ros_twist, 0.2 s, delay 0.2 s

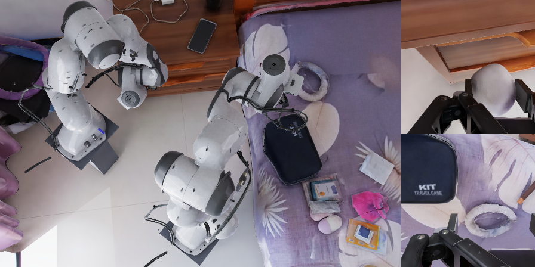R 493 -256 719, 23 -5 -97, 51 86 7, 89. L 304 268 410, 46 32 -83, 56 -83 -2, 57. Camera -189 -431 2303, 23 18 -96, 61 -79 0

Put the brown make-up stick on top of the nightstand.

right_twist: {linear: {x: 0.074, y: 0.051, z: -0.058}, angular: {x: 0.05, y: 0.12, z: -0.25}}
right_gripper: {position: 0.089}
left_twist: {linear: {x: 0.030, y: 0.015, z: 0.094}, angular: {x: 0.01, y: 0.00, z: -0.10}}
left_gripper: {position: 0.018}
